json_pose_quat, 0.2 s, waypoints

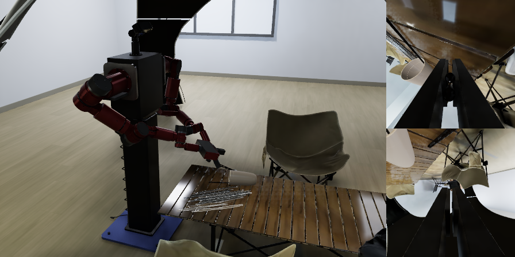R 482 97 164, 70 65 -30, -64 76 14, 2. L 441 165 35, 56 -38 -73, -5 87 -50, 5. Camera 952 -1674 976, -32 88 -34, 94 34 0
{"right": {"position": [0.482, 0.097, 0.164], "rotation": [0.535, -0.237, 0.769, 0.255], "gripper": 0.002}, "left": {"position": [0.441, 0.165, 0.035], "rotation": [0.279, -0.101, 0.925, -0.238], "gripper": 0.005}}

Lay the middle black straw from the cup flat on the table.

{"right": {"position": [0.482, 0.096, 0.162], "rotation": [0.536, -0.243, 0.768, 0.254]}, "left": {"position": [0.441, 0.165, 0.029], "rotation": [0.280, -0.102, 0.925, -0.237], "gripper": 0.004}}
